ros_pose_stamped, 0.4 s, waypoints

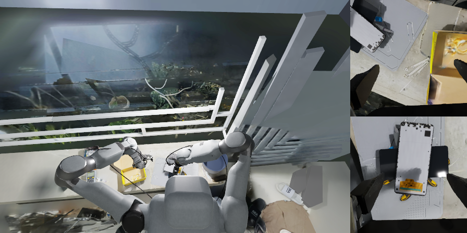R 373 46 124, 13 15 -98, 98 -18 10, 90. L 365 255 169, 0 -23 -97, -46 87 -20, 100. Camera -83 39 1470, 56 2 -83, 4 -100 1
right_pose: {position: {x: 0.3731, y: 0.0465, z: 0.1240}, orientation: {x: -0.762, y: -0.641, z: -0.096, w: 0.016}}
right_gripper: {position: 0.0898}
left_pose: {position: {x: 0.3654, y: 0.2551, z: 0.1691}, orientation: {x: 0.234, y: -0.966, z: 0.111, w: 0.027}}
left_gripper: {position: 0.1004}

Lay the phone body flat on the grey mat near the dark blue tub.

right_pose: {position: {x: 0.3770, y: 0.0591, z: 0.1213}, orientation: {x: -0.787, y: -0.610, z: -0.095, w: 0.012}}
right_gripper: {position: 0.0891}
left_pose: {position: {x: 0.3653, y: 0.2550, z: 0.1691}, orientation: {x: 0.234, y: -0.965, z: 0.112, w: 0.027}}
